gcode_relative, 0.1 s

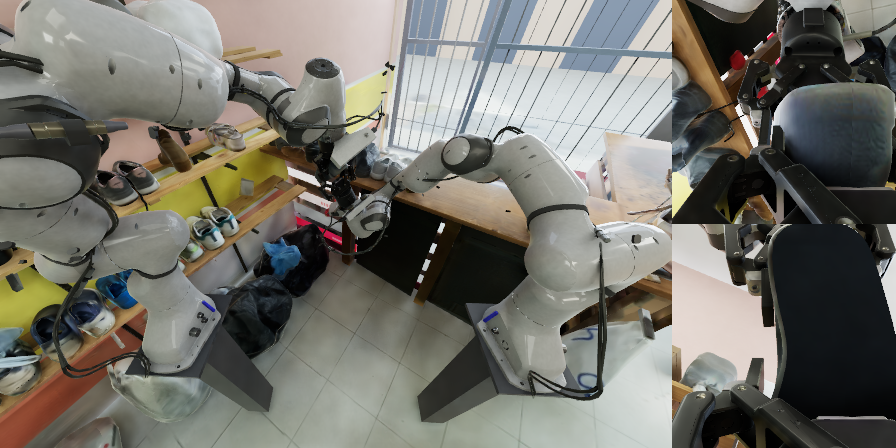R 426 65 292, 4 40 92, 66 -70 27, 88. L 391 48 313, 45 -1 -89, -62 71 -32, 65. Camera -313 -2 716, 72 5 -69, 5 -100 -2

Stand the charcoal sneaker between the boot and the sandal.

T1 G91 G1 X0.0 Y0.0 Z0.0 A0.0 B0.0 C0.0 S88.8
T2 G91 G1 X0.0 Y0.0 Z0.0 A0.1 B0.0 C-0.1 S25.8
